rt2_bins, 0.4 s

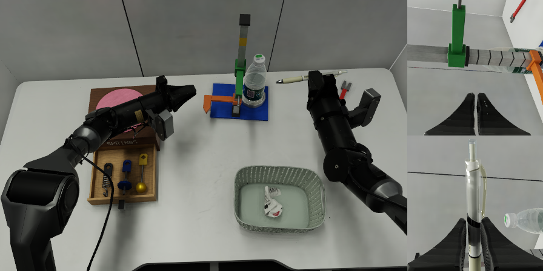R 463 -220 289, 99 6 -14, -14 -11 -98, 10. L 510 47 197, 45 -88 -11, -13 6 -99, 0. Camera 11 6 880, 48 2 -88, -2 -100 -3

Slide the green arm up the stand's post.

0 148 132 141 141 95 112 255 130 88 124 123 109 116 255
